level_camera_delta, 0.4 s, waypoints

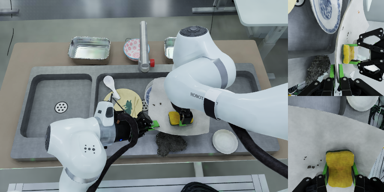R 142 748 319, 5 96 -26, 12 -26 -96, 44. L 46 736 285, 82 48 30, 38 -86 33, 7. Camera 878, 1 88 48, 100 -2 0

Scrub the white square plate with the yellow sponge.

R501506530533498500460 L500499501500499501493
